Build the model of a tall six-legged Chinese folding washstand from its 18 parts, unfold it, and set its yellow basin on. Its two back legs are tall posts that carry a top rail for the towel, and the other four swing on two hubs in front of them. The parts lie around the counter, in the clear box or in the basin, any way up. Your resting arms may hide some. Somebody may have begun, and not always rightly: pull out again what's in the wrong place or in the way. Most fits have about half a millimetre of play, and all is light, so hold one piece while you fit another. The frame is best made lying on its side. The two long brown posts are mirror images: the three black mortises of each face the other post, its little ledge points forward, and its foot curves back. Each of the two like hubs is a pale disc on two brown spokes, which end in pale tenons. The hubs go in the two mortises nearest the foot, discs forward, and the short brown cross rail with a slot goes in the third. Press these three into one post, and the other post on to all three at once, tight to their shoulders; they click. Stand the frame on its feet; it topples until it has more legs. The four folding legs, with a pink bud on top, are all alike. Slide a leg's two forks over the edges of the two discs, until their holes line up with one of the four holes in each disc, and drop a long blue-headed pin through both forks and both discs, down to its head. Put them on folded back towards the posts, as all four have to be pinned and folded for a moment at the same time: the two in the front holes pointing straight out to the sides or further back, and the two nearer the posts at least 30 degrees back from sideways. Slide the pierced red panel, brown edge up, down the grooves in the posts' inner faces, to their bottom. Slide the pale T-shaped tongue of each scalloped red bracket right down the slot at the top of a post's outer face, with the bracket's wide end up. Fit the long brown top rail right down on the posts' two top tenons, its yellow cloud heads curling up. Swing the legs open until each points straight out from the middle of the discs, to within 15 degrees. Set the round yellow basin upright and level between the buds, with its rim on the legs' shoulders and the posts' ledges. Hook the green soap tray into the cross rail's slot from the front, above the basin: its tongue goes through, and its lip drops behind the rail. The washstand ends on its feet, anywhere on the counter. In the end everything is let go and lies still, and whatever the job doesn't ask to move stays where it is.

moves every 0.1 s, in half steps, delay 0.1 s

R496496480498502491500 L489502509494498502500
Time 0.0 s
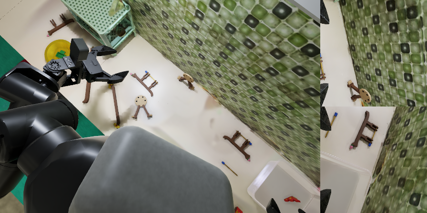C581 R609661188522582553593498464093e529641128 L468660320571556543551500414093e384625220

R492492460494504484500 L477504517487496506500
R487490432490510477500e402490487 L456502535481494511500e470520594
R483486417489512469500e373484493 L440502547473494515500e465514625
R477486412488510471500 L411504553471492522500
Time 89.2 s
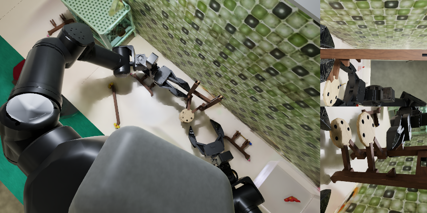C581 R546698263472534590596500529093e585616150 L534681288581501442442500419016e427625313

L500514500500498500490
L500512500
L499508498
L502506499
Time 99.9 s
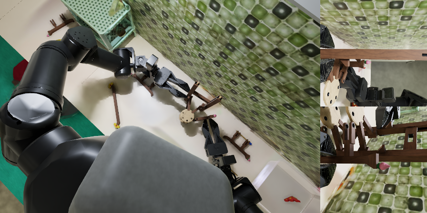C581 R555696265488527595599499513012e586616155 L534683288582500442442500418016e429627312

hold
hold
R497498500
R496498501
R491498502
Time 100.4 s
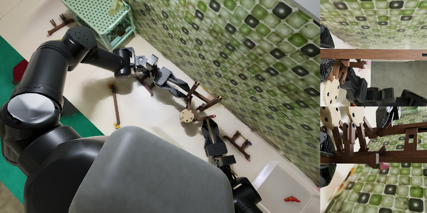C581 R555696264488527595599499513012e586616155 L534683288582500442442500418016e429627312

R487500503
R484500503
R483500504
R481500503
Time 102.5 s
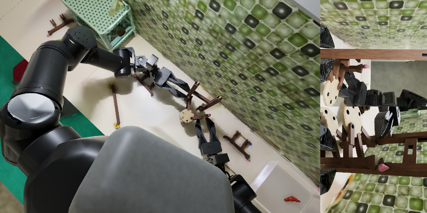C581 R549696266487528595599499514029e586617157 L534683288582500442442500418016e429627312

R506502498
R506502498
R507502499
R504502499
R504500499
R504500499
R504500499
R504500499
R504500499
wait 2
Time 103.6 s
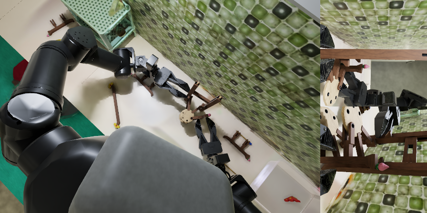C581 R550696266487528595599498514030e586617156 L534683288582500442442500418016e429627312

hold
R502498490
R504496480
R510492465499500498500
R515490456495498497500
R536492450484496490500
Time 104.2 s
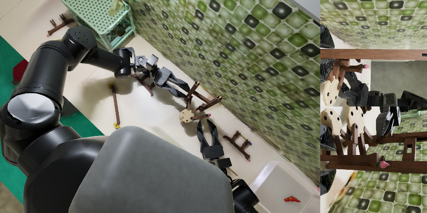C581 R551695261487529595599498514030e586613152 L534683288582500442442500418016e429627312

R557494453477492486500
R584494459469490479500
R599498465461486476500
R607490471459482474496
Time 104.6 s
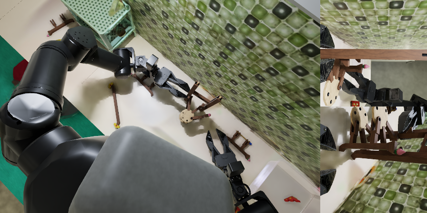C581 R563697249485551585597490523030e587600141 L534683288582500442442500418016e429627312

R611486476461480476500
R611488476462478477495
R613492474460476479500
R614496473459474480500
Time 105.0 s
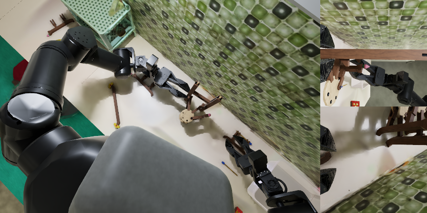C581 R584698240483577561589487543027e587591137 L534683288582500442442500418016e429627312

R613496474459472483500
R605498475461472486500
R600500475464474489500
R575502480472480492500
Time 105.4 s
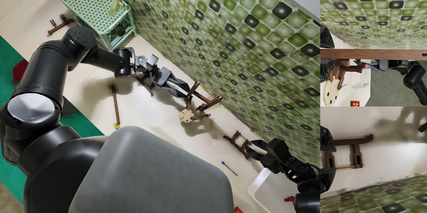C581 R604699233482593531577494563026e592588146 L534683288582500442442500418016e429627312

R556502486479486494500
R528502492490492498500
R511500501
hold
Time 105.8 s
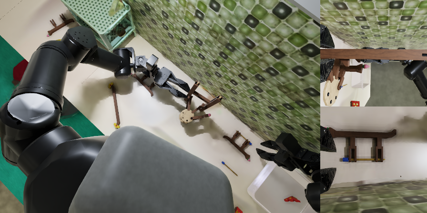C581 R614699231482597518571500570026e594588154 L534683288582500442442500418016e429627312

hold
hold
R498512501
R495522504
R490536506
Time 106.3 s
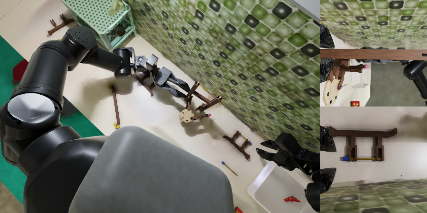C581 R614700231483597518571499570026e595589155 L534683288582500442442500418016e429627312

R488546508
R488544505
R490538504
R493526504
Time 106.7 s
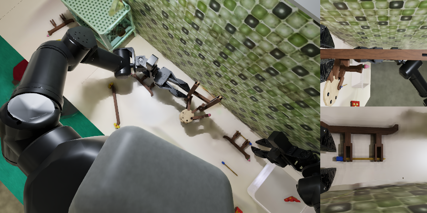C581 R612708232483597518571499570026e595591158 L534683288582500442442500418016e429627312

R494520502
R498510501
R497504500
hold
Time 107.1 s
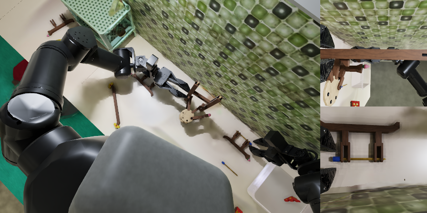C581 R612711233483597518571500570026e595593160 L534683288582500442442500418016e429627312

hold
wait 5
R500502500500500500474
R500502500500500500474
R500500500500500500482
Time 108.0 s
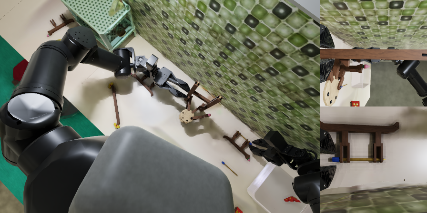C581 R611711232482597518571500570013e595593160 L534683288582500442442500418016e429627312

R501500502500500500493
R501500502500500500493
R501500502500500500493
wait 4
R497498503
R494498505
R485496516
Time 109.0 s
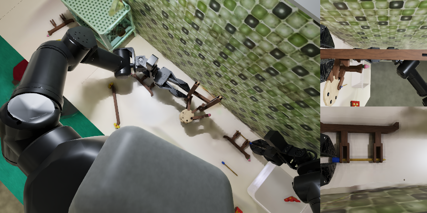C581 R611711233482597518571500570008e595593161 L534683288582500442442500418016e429627312

R476496524
R468496533
R466498534
R472498529
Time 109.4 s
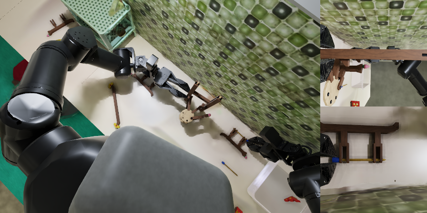C581 R607711237483597518571500570008e596593163 L534683288582500442442500418016e429627312

R482496518
R503496500
R515498487
R529498475
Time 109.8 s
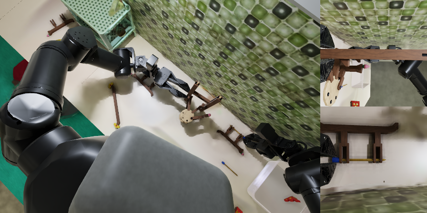C581 R604711239482597518571500571008e596593164 L534683288582500442442500418016e429627312

R534500468
R532500470
R532500470
R531500468
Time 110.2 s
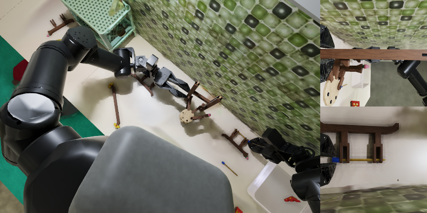C581 R610711234482597518571500571009e595593161 L534683288582500442442500418016e429627312

R532500467
R529500467
R531500468
R523502475
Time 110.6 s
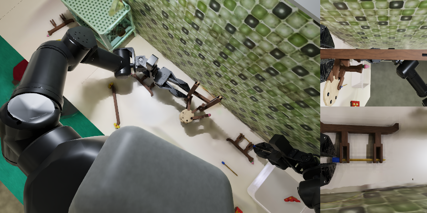C581 R616711229482597518571500571009e595593158 L534683288582500442442500418016e429627312

R519502479
R508500488
R505500493
hold
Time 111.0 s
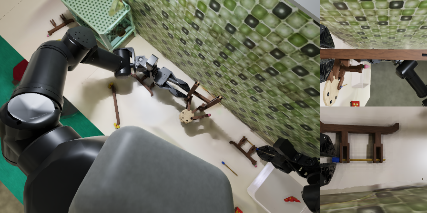C581 R619711226482597518571500570009e595593157 L534683288582500442442500418016e429627312

hold
R494500505
R485500513
R470498529
R460498540
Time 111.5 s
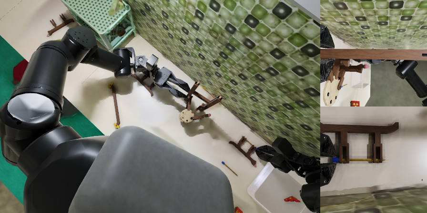C581 R617711226483597517572500570009e595593158 L534683288582500442442500418016e429627312

R453498546
R453498543
R451498545
R453498543
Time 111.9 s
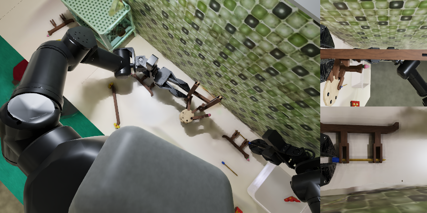C581 R609711234483597518572500570009e595593161 L534683288582500442442500418016e429627312

R453498543
R454498542
R465498533
R474500525
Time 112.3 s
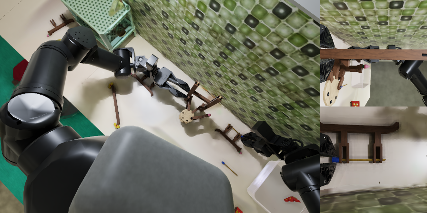C581 R601711242483597518571500570009e596594166 L534683288582500442442500418016e429627312

R489504512
R492506507
R499506498
R500506494
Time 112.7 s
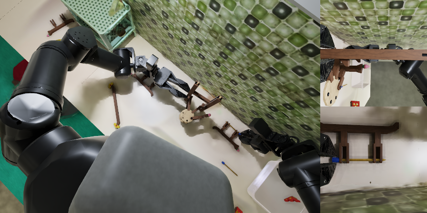C581 R599711244482597518571500570008e596594168 L534683288582500442442500418016e429627312

R505506490
R507506486
R508506485
R508506485
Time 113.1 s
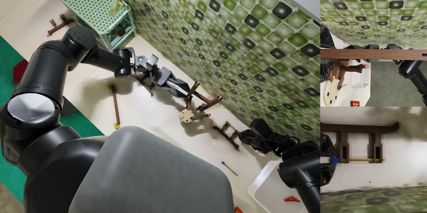C581 R599711244482596519571499571009e596594167 L534683288582500442442500418016e429627312

R507506486
R505506488
R504506489
R504506489
R504506489
R504506489
R504506489
R503506492
R503504492
R502504490
R502506490
R503506492
R503504492
R503504492
R503502492
R506500492
R511500491
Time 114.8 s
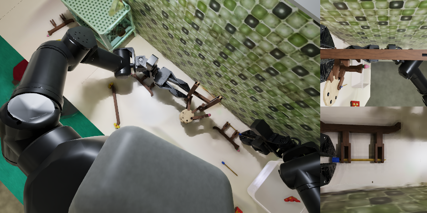C581 R600711243482597519571499571009e596594167 L534683288582500442442500418016e429627312

R514500488
R517498486
R520498483
R520498483
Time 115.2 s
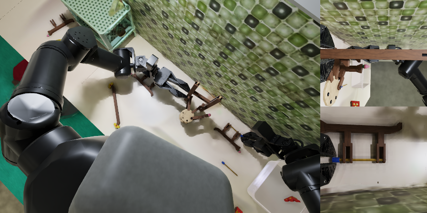C581 R602711241482597518571500571008e596594165 L534683288582500442442500418016e429627312

R520500483
R518500484
R515498487
R512498490
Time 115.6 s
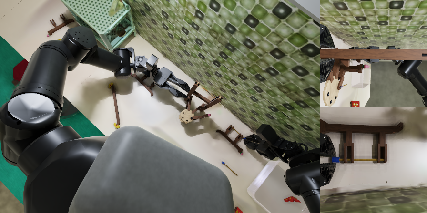C581 R605711238482597518571500571009e596594163 L534683288582500442442500418016e429627312

R507500496
R504500499
hold
hold
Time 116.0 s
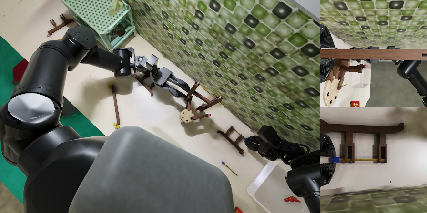C581 R606711237482597518571500570008e596593163 L534683288582500442442500418016e429627312

hold
R503498500499500498514
R503498500499500498510
R498498501500500500508
R495496507
R497496505
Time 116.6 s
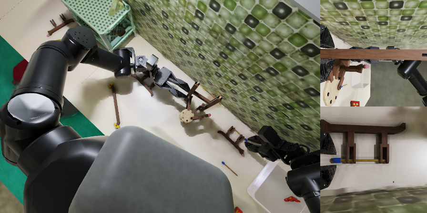C581 R607712236483597517571500570017e596593163 L534683288582500442442500418016e429627312

R497496505
R497496505
R497496505
R497496505
R497498505
R498498504
hold
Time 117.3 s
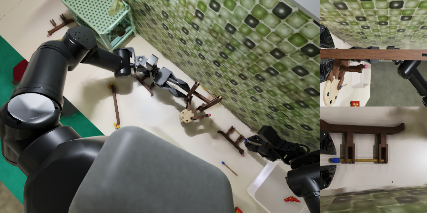C581 R606712237483597517571500570017e596593163 L534683288582500442442500418016e429627312

hold
R501488502
R503480497
R506466495502496499500
R506460489502490496500
R500462487502474490500
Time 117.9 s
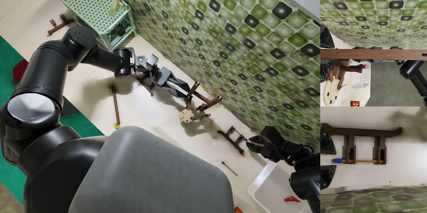C581 R607707236482597517569500572017e596591160 L534683288582500442442500418016e429627312

R490470485501460489500
R479484481501444486500
R476494478503432482500
R471500475501426483500
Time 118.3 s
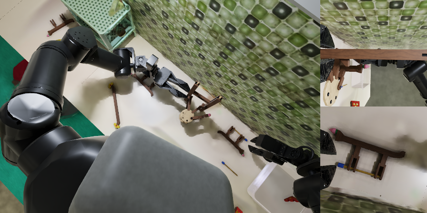C581 R604701233487598514541493591017e595588156 L534683288582500442442500418016e429627312

R469498476500424484500
R472498477498424483505
R470498478497424484505
R472498479497422487505
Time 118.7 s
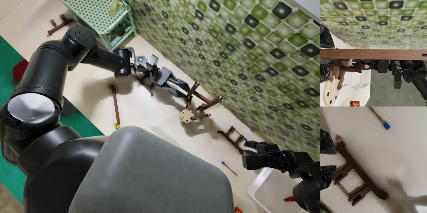C581 R598701229493599508484491598019e595586155 L534683288582500442442500418016e429627312

R472498482495422488500
R473498484495424488500
R470498484494422490500
R470498484492422491500
